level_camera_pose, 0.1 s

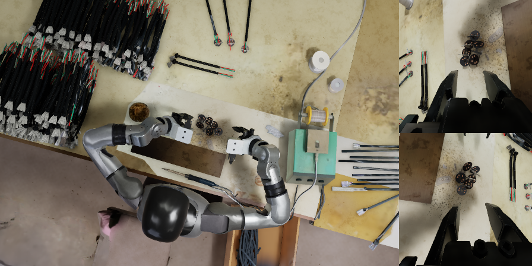R 107 1364 138, -53 75 40, 13 -40 91, 39. L -42 1374 176, 62 77 14, -32 41 -85, 41. Camera 1452, 0 99 10, 100 0 0
R527841284447575540513460591039 L489843294562577514468541415041

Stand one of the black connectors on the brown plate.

R526841286453581535504462592039 L491843294561578515466544417040
